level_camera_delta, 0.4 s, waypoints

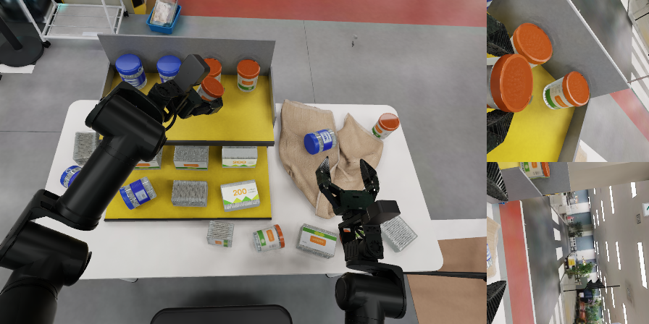R 300 656 361, -3 0 100, 99 15 3, 95. L -48 647 543, 45 57 69, 67 29 -68, 59. Camera 866, 5 89 44, 100 -6 0

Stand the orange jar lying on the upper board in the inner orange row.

L498494506508484468459
